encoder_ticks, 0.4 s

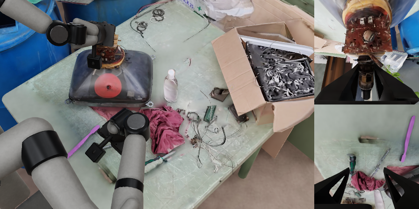R joints -9 77 -13 -142 -27 -49 -86, 302 -182 108, -1 1 -100, 1 100 1, 89. L joints -112 23 -112 -99 -21 27 -55, 512 106 260, 66 39 -64, -51 86 -1, 33. Camera 5 -628 1086, 41 41 -82, 70 -71 0
1948,2921,1899,437,1743,1491,1065,89,771,2309,769,922,1808,2352,1419,33

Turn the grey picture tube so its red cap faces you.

1948,2921,1899,437,1743,1491,1065,89,760,2334,754,910,1778,2312,1471,0
